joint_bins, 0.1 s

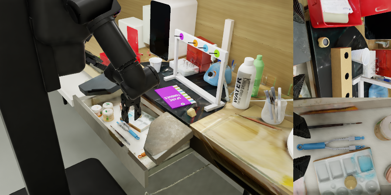R joints -21 -34 80 -119 23 82 43, 209 -108 -90, 3 5 -100, 100 -7 3, 37. L joints 59 8 4 -144 5 25 -5, 265 213 77, 80 -15 -58, -17 -99 3, 95. Camera -380 -1075 737, 49 70 -52, 81 -58 -1

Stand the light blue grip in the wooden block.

124 130 133 131 128 128 131 97 128 128 128 128 128 128 128 255
